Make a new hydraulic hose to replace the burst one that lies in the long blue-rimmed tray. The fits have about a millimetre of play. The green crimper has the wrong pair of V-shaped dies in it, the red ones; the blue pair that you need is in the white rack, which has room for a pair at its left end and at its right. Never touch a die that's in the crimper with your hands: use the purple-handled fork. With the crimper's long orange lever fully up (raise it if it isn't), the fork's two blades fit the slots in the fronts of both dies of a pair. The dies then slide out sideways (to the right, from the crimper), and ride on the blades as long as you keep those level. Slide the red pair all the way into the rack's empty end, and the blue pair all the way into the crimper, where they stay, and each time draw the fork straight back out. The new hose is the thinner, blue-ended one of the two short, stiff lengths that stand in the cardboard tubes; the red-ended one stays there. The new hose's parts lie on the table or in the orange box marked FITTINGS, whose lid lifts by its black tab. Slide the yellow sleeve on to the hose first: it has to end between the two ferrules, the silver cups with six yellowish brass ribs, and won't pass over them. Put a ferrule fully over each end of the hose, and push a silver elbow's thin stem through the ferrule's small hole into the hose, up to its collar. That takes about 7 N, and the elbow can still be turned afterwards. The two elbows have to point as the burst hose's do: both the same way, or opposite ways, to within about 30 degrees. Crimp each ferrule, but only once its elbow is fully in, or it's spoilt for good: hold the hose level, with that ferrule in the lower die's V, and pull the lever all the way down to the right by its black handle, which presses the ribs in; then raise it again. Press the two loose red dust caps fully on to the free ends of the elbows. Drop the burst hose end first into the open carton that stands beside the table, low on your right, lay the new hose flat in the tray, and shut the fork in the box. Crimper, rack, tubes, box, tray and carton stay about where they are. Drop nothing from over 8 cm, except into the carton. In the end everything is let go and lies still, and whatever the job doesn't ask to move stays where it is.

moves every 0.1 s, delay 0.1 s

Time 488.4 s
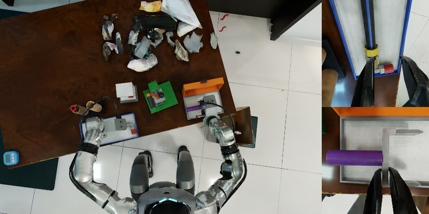C584 R554789273483585549598508519008e574743212 L443780247499599485520485403030e440715212

R508496504
R509495505
R508495506
R509494506502502500494
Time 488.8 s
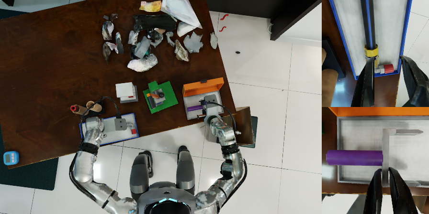C584 R555789273483586549598508519008e574743212 L443780247499599485520485403030e440715212

R509495505
R509495505
R508495506
R509494506502502500494
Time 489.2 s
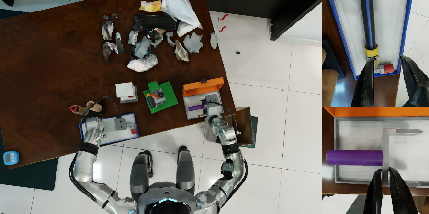C584 R556789274483586549598509519008e574742212 L443780247499599485520485403030e440715212

R509494506502502500494
R508495505502502499494
R506495505
R506494504
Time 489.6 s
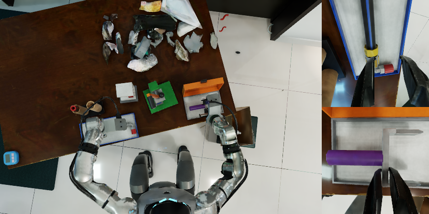C584 R557789274483586549598508519008e574742212 L443780247499599485520485403030e440715212

R505494504
R505494504
R505494504
R504494504
R504494504
R504494504
R504494504
R504494504
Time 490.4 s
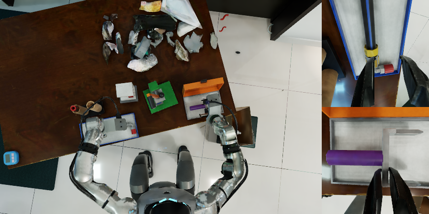C584 R558789274484586549598508519008e574742212 L443780247499599485520485403030e440715212

R503495504
R502497503
R502499502
R502499501
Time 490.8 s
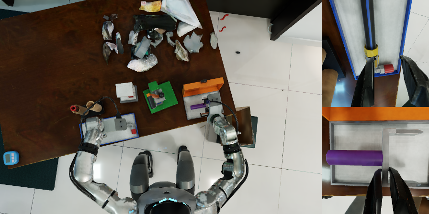C584 R558788275484585550598508518008e574741212 L443780247499599485520485403030e440715212

R502499501
hold
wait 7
R500503501
R500506501
